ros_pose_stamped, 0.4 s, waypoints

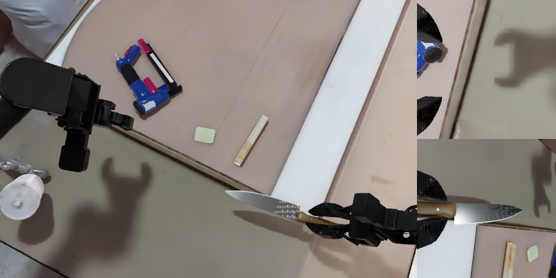R 342 -224 110, 15 67 -72, 97 -23 -1, 24. L 524 289 182, 27 0 -96, 9 100 3, 77. Camera 155 15 1042, 37 3 -93, 9 -100 0
right_pose: {position: {x: 0.3416, y: -0.2240, z: 0.1100}, orientation: {x: -0.728, y: -0.575, z: -0.290, w: 0.234}}
right_gripper: {position: 0.0239}
left_pose: {position: {x: 0.5235, y: 0.2888, z: 0.1824}, orientation: {x: 0.045, y: 0.990, z: 0.008, w: 0.135}}
left_gripper: {position: 0.0766}

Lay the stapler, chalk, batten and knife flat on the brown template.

right_pose: {position: {x: 0.4949, y: -0.1797, z: 0.1359}, orientation: {x: -0.790, y: -0.486, z: -0.318, w: 0.195}}
right_gripper: {position: 0.0089}
left_pose: {position: {x: 0.5235, y: 0.2889, z: 0.1823}, orientation: {x: 0.045, y: 0.990, z: 0.008, w: 0.135}}
left_gripper: {position: 0.0767}
